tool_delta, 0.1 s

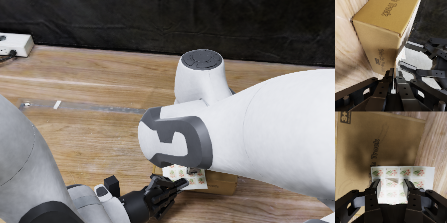R 63 714 430, 0 100 0, 6 0 -100, 41. L 38 727 370, 82 18 55, -2 -94 34, 2. Camera 804, 1 77 63, 100 -1 0

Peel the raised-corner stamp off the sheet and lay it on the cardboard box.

R499500503500499500460 L500500500500500500498
